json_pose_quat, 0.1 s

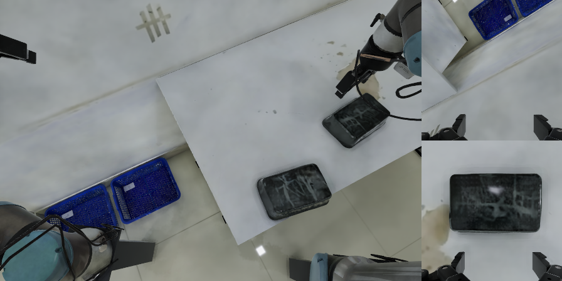R 521 -324 89, 0 0 -100, -64 77 0, 88. L 369 455 310, 47 -1 -88, 0 100 -2, 87. Camera 71 14 657, 40 7 -91, 11 -99 -3
{"right": {"position": [0.521, -0.324, 0.089], "rotation": [0.000, 0.340, -0.940, -0.002], "gripper": 0.088}, "left": {"position": [0.369, 0.455, 0.310], "rotation": [0.242, -0.001, 0.970, -0.008], "gripper": 0.087}}

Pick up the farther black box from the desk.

{"right": {"position": [0.522, -0.323, 0.084], "rotation": [0.000, 0.341, -0.940, -0.002]}}
